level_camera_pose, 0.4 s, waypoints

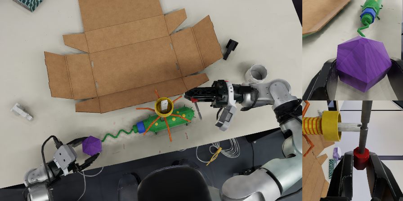R 92 713 218, -100 0 -2, 0 -100 1, 14. L -174 885 111, 77 35 54, 58 -1 -82, 53. Camera 933, 0 96 27, 100 0 0
R523678304400500498500400501014 L456721278577535554558499418053

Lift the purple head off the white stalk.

R523678305400500498500400501000 L450715272578534553557498418068
